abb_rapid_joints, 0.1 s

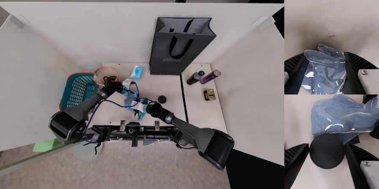R joints 50 89 -46 21 29 -39, 183 9 43, 11 43 -90, 96 -29 -2, 74. L joints -28 102 -65 -21 48 0, 296 55 39, 5 -34 -94, -28 -91 31, 69. Camera 110 -25 690, 28 0 -96, 1 -100 0
T_ROB_R: MoveAbsJ [50.1,89.0,-45.8,21.5,28.8,-38.6], vmax, fine, tool0;
T_ROB_R: g_MoveTo 73.8;
T_ROB_L: MoveAbsJ [-28.2,101.7,-65.3,-20.9,48.2,0.1], vmax, fine, tool0;
T_ROB_L: g_MoveTo 68.9;

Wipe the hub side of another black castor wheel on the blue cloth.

T_ROB_R: MoveAbsJ [50.1,88.9,-46.2,21.5,28.6,-38.4], vmax, fine, tool0;
T_ROB_R: g_MoveTo 54.9;
T_ROB_L: MoveAbsJ [-28.2,102.2,-65.2,-21.6,47.5,-3.6], vmax, fine, tool0;
T_ROB_L: g_MoveTo 45.1;
